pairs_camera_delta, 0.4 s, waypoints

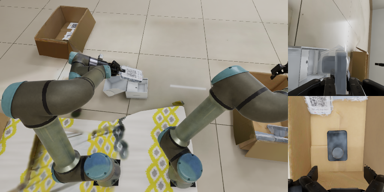R 776 -96 922, 1 54 84, -99 -11 8, 88. L -138 -156 1052, 89 19 41, 45 -51 -73, 21. Camera 1005, -1 -54 -84

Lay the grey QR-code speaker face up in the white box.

R: position x=+0 y=+0 z=+0 grip=-1 | L: position x=+8 y=+6 z=+3 rotation rx=+0.1 ry=+1.3 rz=+2.1 grip=-21
